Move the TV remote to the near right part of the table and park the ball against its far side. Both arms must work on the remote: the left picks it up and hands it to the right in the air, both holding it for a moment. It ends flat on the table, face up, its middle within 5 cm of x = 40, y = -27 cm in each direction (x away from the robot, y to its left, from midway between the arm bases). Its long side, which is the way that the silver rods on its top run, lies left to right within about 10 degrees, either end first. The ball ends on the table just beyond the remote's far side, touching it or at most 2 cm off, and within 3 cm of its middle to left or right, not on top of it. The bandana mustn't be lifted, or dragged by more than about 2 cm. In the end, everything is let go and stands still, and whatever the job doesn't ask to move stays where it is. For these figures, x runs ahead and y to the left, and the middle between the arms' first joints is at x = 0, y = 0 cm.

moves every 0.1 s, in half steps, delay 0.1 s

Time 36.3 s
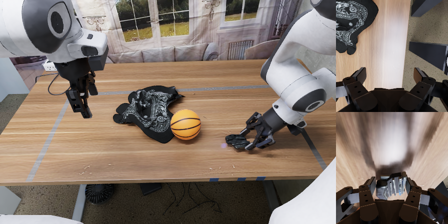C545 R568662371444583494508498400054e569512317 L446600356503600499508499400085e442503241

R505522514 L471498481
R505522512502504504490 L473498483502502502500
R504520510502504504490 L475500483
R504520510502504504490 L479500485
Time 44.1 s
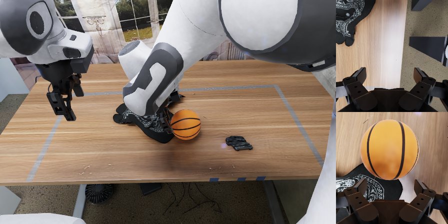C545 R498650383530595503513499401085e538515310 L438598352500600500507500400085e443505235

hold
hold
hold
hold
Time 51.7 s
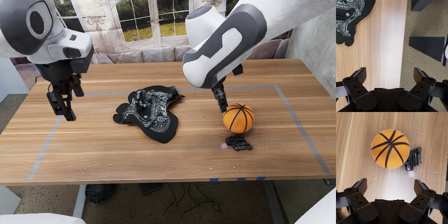C545 R544630390531595504513500401085e559503296 L438598352500600500507500400085e443505235

hold
hold
hold
hold
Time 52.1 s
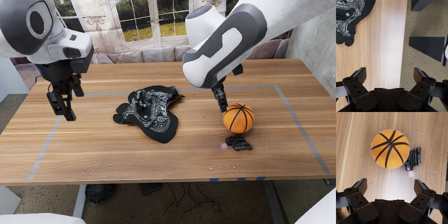C545 R544630390531595504513500401085e559503296 L438598352500600500507500400085e443505235

hold
hold
hold
hold
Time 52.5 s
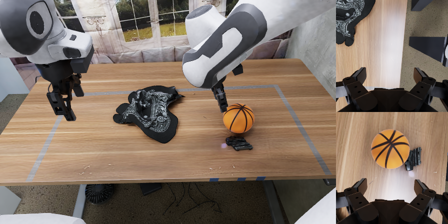C545 R544630390531595504513500401085e559503296 L438598352500600500507500400085e443505235

hold
hold
hold
hold
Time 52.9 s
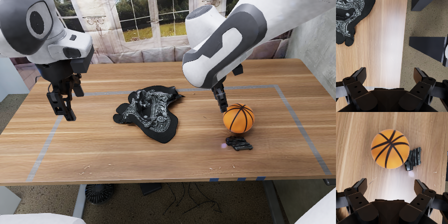C545 R544630390531595504513500401085e559503296 L438598352500600500507500400085e443505235

done
